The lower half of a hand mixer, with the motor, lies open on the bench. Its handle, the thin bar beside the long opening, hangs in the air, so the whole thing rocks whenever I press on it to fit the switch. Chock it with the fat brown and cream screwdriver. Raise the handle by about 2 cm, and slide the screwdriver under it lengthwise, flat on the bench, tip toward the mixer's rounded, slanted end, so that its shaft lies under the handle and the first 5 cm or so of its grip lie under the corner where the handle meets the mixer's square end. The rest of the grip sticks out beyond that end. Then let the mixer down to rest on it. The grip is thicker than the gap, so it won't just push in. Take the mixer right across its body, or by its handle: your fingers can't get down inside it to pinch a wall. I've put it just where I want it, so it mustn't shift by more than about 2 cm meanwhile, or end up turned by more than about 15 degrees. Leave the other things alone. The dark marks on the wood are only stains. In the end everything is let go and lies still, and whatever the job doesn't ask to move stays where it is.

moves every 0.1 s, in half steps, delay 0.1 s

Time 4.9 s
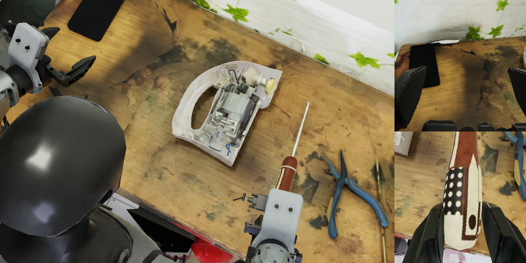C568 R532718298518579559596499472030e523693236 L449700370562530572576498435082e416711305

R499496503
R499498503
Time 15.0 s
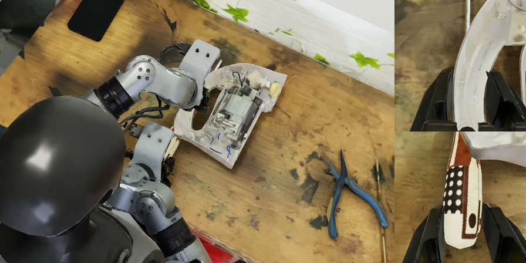C568 R485737332529577557590499456030e501710272 L501733361522591535587497452027e452695329

R498504497 L496508501
R499502496 L496506501
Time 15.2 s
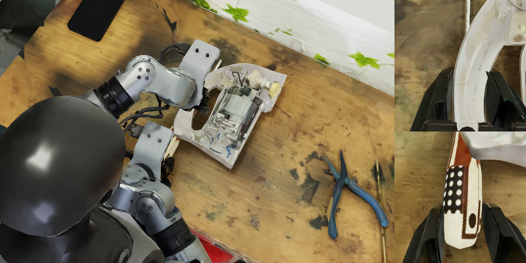C568 R485737332529577557590499456030e501710271 L501733361522591534587497452027e452695329

R499502496 L496506501
R501502497 L496504501
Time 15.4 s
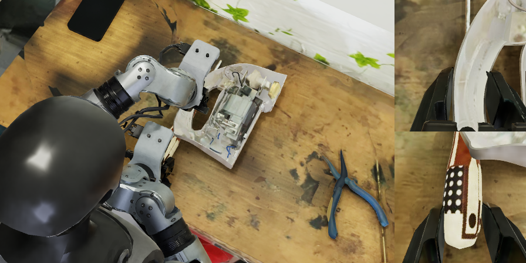C568 R485737332528577557590499456030e501710271 L501734361522591534588497452027e452695329

L497504499
hold
